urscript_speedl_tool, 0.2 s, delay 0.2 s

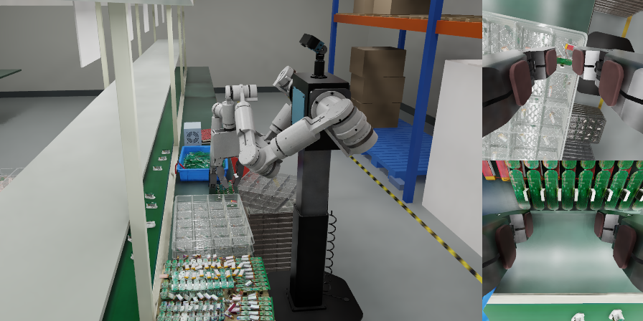R -160 938 2116, -9 100 -1, 7 -1 -100, 101. L -50 781 1817, 0 99 16, 96 -5 27, 33. Camera 955, 0 34 94, 100 0 0

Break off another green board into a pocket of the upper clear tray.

speedl(in_tool([0.000, 0.000, 0.000, 0.00, 0.00, 0.00]), a=5) # right
rq_move(0) # right
speedl(in_tool([0.000, 0.000, 0.000, 0.00, 0.00, 0.00]), a=5) # left
rq_move(171) # left
